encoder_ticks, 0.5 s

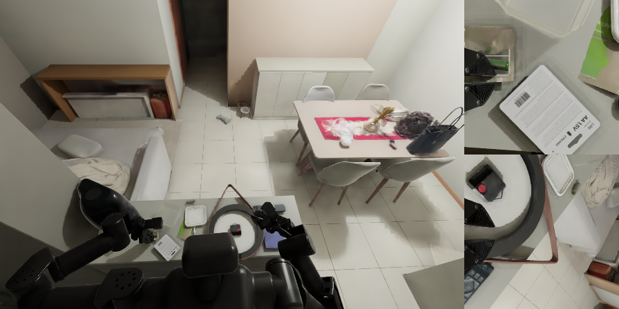R joints 14 -37 -16 -159 -9 79 48, 361 -209 133, 55 46 -69, 70 -71 9, 15. L joints -69 91 -88 -136 11 46 -57, 298 345 23, 1 -10 -99, -100 -8 0, 8. Camera -75 -50 1149, 65 -4 -76, -4 -100 2
2207,1630,1869,237,1946,2952,2593,15,1268,3088,1050,497,2175,2572,1404,8

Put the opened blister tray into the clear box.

2207,1630,1869,237,1946,2952,2593,14,1220,3067,1084,462,2577,2843,1721,2
